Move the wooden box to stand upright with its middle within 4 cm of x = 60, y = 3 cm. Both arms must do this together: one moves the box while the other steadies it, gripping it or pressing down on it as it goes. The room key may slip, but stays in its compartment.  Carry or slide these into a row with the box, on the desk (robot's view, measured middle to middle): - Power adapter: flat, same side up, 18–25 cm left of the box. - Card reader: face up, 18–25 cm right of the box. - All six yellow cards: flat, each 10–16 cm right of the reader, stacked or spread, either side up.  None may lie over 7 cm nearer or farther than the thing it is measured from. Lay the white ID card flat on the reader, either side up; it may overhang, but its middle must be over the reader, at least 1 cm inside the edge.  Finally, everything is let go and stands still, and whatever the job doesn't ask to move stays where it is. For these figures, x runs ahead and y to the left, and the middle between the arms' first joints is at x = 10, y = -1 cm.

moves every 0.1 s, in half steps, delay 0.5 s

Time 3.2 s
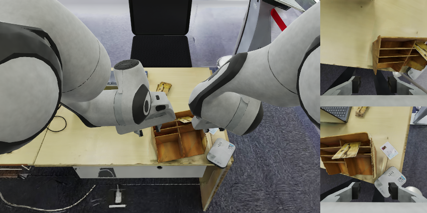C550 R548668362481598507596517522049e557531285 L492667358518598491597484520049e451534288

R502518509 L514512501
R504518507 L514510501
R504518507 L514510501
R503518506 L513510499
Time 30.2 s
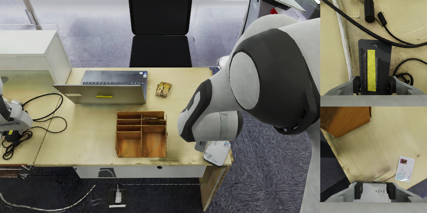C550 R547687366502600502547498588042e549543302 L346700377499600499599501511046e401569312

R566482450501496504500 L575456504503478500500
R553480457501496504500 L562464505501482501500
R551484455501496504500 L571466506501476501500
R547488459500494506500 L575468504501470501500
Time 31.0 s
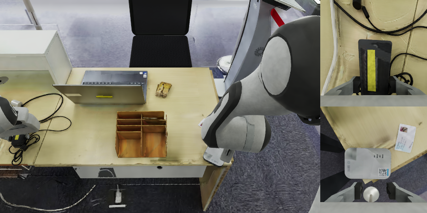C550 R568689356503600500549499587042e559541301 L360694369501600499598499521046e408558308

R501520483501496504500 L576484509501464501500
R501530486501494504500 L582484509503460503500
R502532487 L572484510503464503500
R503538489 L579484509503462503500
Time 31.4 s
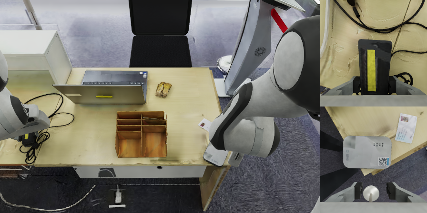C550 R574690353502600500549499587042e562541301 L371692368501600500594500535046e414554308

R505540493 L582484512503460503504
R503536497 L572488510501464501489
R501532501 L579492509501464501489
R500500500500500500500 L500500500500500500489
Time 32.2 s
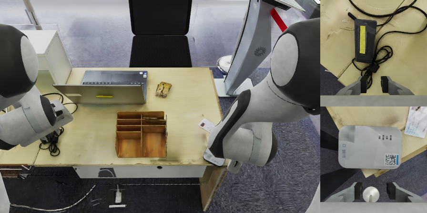C550 R574696351502600500548499588042e565546306 L394691368500600500577500564024e428549308

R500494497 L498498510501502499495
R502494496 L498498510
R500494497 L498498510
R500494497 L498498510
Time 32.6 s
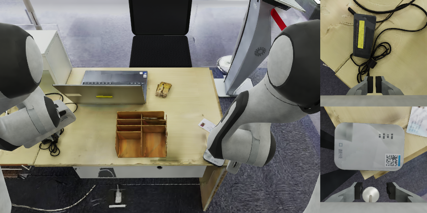C550 R574698351502600500548499588042e565547308 L397691367500600500574500568006e430549308

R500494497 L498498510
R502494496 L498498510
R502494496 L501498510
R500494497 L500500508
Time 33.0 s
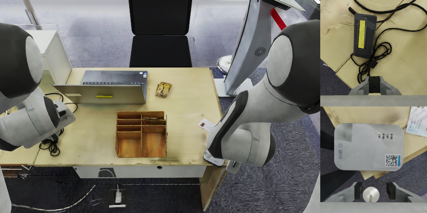C550 R574698351502600500548499587042e564547308 L397691367500600499573501568000e430549308

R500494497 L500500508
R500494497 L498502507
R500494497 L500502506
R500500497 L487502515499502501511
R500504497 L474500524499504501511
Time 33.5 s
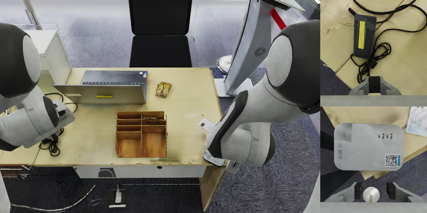C550 R574698351502600500549499587042e564547308 L397690368500600500574500568000e429549307

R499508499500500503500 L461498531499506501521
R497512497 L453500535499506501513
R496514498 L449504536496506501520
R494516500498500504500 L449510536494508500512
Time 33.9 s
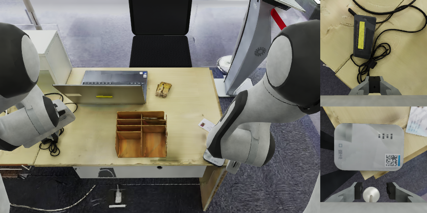C550 R574698351502600500549499587042e564547308 L397690368501600500574499568001e429548307

R494518500 L449514536493508501520
R493518501 L449518539493508501513
R493518504 L449518539494508503520
R493516507 L449518539494508503512
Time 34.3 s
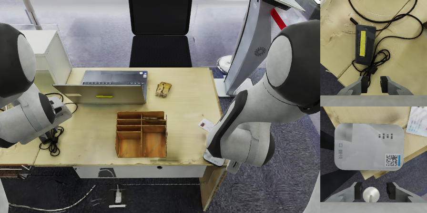C550 R574698351502600500548499587042e564547308 L392688371500600502575498567024e427549307

R491516508 L452520536493506504519
R490516509 L455522534491506502512
R488516511 L463530528491506502508
R487516509 L472536523493506501500
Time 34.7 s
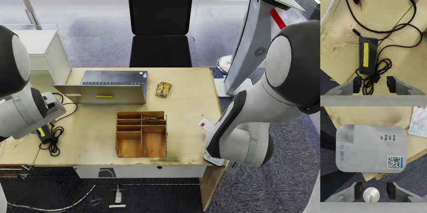C550 R572699351501600500548499588042e564547308 L386687375501600503576498564048e424550308

R488516508 L480544516494504503500
R491516505 L487548512494502503500
R493514504 L491552511494502503500
R494514503 L492552512
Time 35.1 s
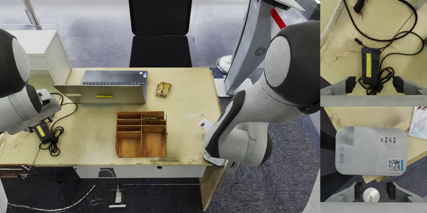C550 R572699352501600500548499588042e564548308 L380686379500600502578499563068e422552309

R494514503 L492550512
R494514503 L494548514
R494514503 L494544514
R494514503 L494542514
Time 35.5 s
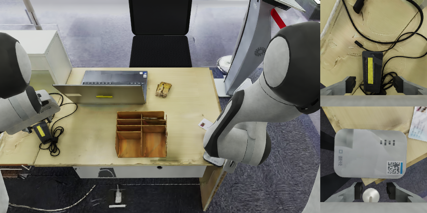C550 R571699352501600500547499588042e564548309 L378690380500600501578499562068e421555312

R494512503 L494540514
R496510501 L494540514
R499506501 L494538514
L494532514
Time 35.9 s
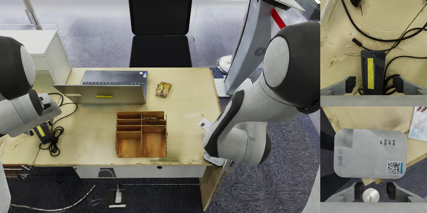C550 R571699353501600500547499588042e564548309 L378694380499600500579501562068e421558314

L497526514
L497522514
L497520514
L495520513
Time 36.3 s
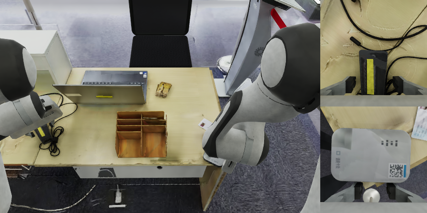C550 R570701353500600500548500588042e564549310 L378697380499600500579501562068e420560315

L495520513
L497520511
L497516508
L498510504
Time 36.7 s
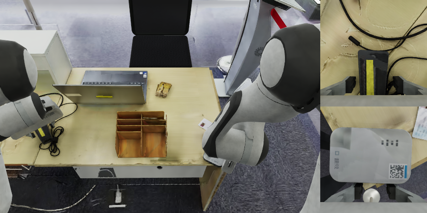C550 R570701353500600500548500588042e564550310 L378698380499600500579501562068e420561316

hold
hold
L501494499
L501492499
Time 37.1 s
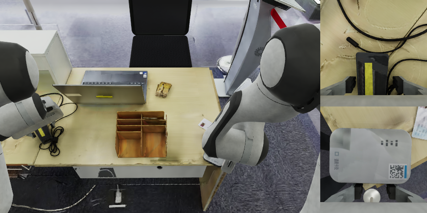C550 R570701353500600500548500587042e564550310 L377700381499600499579501562068e419563316

L500492497
L500492497
L502492496
L502492496
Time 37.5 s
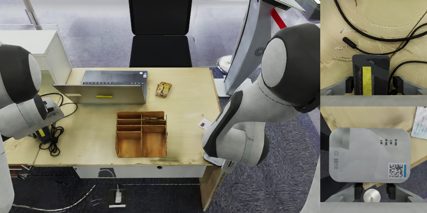C550 R570701353500600500549500587042e564550310 L377702382499600499579501561068e419565317

L502492496
L502492496
L502492496501500499493
L502492496501500499493
L502494496500500500486
L504494496499500499486
L504494496499500499493
L504494496499500499486
L504494496499500499493
L504494496499500499493
R493498504 L505484485499500499493
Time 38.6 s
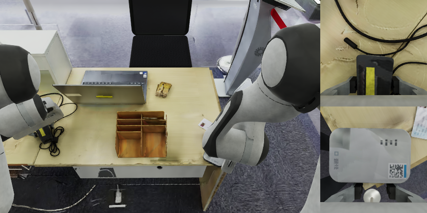C550 R570701353500600500549500587042e564550310 L376702382499600500579501562053e419565317

R487498507 L505474473
R478498509500502500500 L509466462
R473498512 L512456451
R466500513500500500500 L524450443500488500490
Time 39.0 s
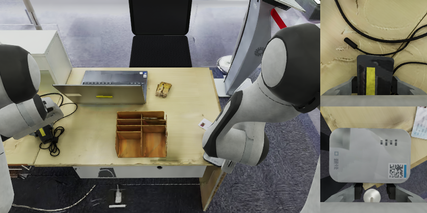C550 R570701353500600500549500587042e564550310 L376702382499600500579501562050e419565317

R458500514 L536446439500478500490
R451502515499496499500 L555450444501468501490
R450504516 L573454452501460501490
R450504516497496500500 L591464466503454503490
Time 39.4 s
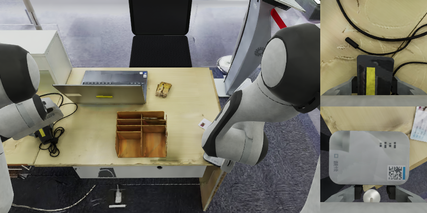C550 R569701354500600500549500587042e564550310 L377701380499600499579501562050e419564317

R453506516 L600470476503450503490
R455506517 L604476483501448504490
R455508517 L602478487501448504490
R454508515 L600478487501448504490
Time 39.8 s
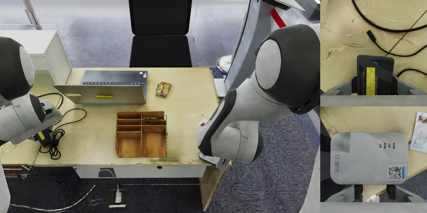C550 R564700356500600501547499588042e561550310 L381697374500600498573501568050e421558314

R454510515 L595476488503448503490
R454512515 L591476487503446503490
R456512514 L585476487503448503490
R467514511 L559476487503460503490
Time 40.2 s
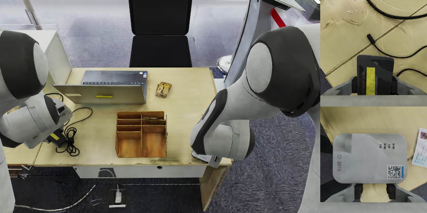C550 R557700358499600501545500589042e557550310 L395696372501600498556501583050e429554312

R467516511 L547484486503468503490
R468516513 L539490486503472503490
R474518510 L526490487503478503490
R483520508 L522498488503482503490
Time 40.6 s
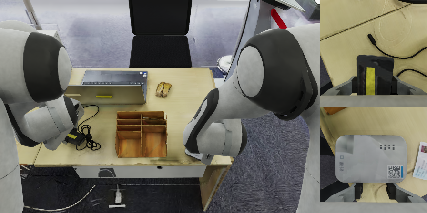C550 R550699360498600501545500589042e554550310 L411696373501600498534502594050e439554312

R490520504 L519504491503486503490
R497520503 L516508491503486503490
R499520501 L512508492503488503490
R499520501 L513510493503490503490
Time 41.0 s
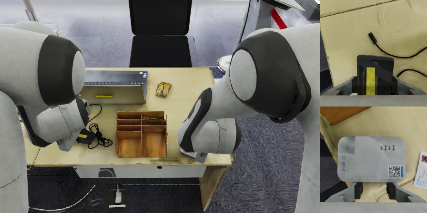C550 R546698362498600501545500589042e551550309 L419696372501600498521502598050e444553312

R499520501 L512510495503490503490
R499520501 L513510496503490503490
R497518503 L514512498503490503490
R497514503 L513512499503492503490
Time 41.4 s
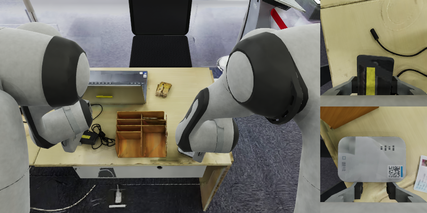C550 R544698362498600501545500589042e550550309 L422697372501600498516502599050e446554312

R496514501 L510508502504492504490
R497514500 L507504502503492503490
R499512501 L506500503503492503490
R499508501 L507498505503494503490
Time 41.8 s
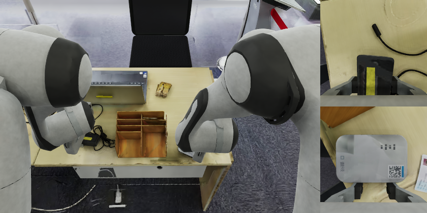C550 R544699362499600501545500589042e549551310 L423699371501600498514502599050e446555313

R499506501 L505496506503494503490
R499504501 L505496506503494503490
R499504501 L505496506503494503490
R499504501 L504496504503494503490
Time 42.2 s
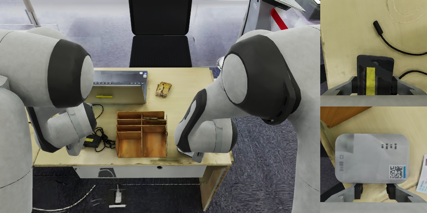C550 R544700362499600500545500589042e549551310 L424701370500600498513502599050e446556314

R499504501 L504496504503494503490
L504496504503494503490
L503498503
hold
hold
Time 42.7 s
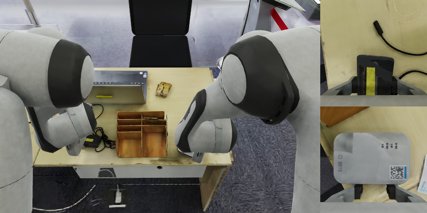C550 R544700362499600500546500589042e549552310 L424701370500600498513502599050e447556314

hold
hold
hold
hold
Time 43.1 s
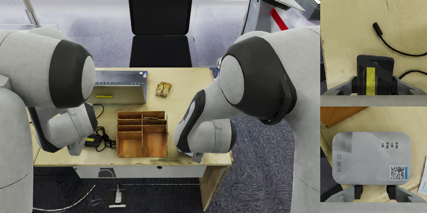C550 R544701363500600500546500589042e548552311 L425701371500600498512502599050e447556314

hold
hold
hold
hold
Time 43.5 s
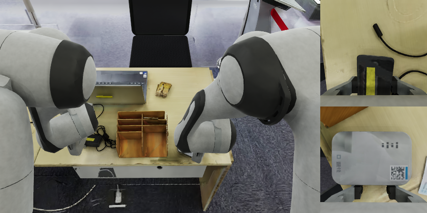C550 R544701363500600500546500589042e548552311 L425701371500600499510501599050e447556314

hold
hold
hold
R512492495 L499502499
